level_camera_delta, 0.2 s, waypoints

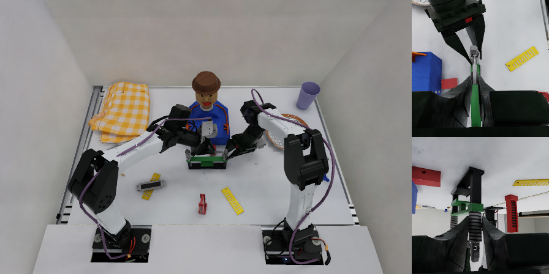R 71 847 438, -46 86 -21, 46 3 -89, 20. L 12 790 433, 88 47 -2, -1 -2 -100, 11. Camera 935, -2 85 53, 100 2 0

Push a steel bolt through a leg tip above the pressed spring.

R507524502498500494480 L496500498499499500489
